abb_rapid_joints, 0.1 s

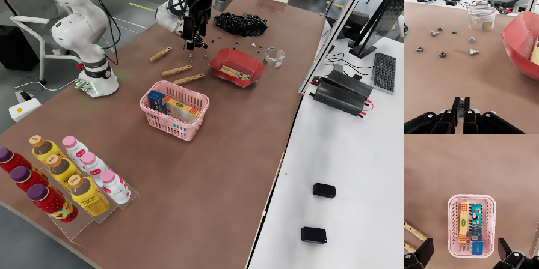R joints -1 1 -1 -90 0 90 -5, 557 -542 461, -1 0 -100, 6 -100 0, 91. L joints -72 36 -5 -113 67 109 -149, 329 61 57, 77 36 -52, 42 -91 0, 10. Camera 847 -1137 852, -22 55 -80, 89 45 6
T_ROB_R: MoveAbsJ [-1.2,1.1,-1.4,-89.5,0.3,89.7,-4.8], vmax, fine, tool0;
T_ROB_R: g_MoveTo 90.6;
T_ROB_L: MoveAbsJ [-72.0,36.3,-5.3,-112.7,66.6,109.5,-149.3], vmax, fine, tool0;
T_ROB_L: g_MoveTo 10.2;

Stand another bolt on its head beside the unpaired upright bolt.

T_ROB_R: g_MoveTo 90.7;
T_ROB_L: MoveAbsJ [-71.6,36.5,-5.7,-112.6,66.6,109.3,-149.3], vmax, fine, tool0;
T_ROB_L: g_MoveTo 0.0;
